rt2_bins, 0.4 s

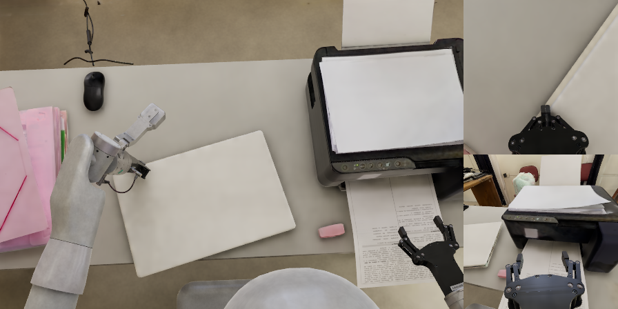R 246 -325 191, 92 25 -30, 25 -97 -3, 71. L 449 273 29, 23 -15 -96, -61 -80 -2, 0. Camera 103 60 1147, 31 -1 -95, -3 -100 0

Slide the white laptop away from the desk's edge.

0 128 128 128 128 128 128 0 143 139 116 118 124 132 255
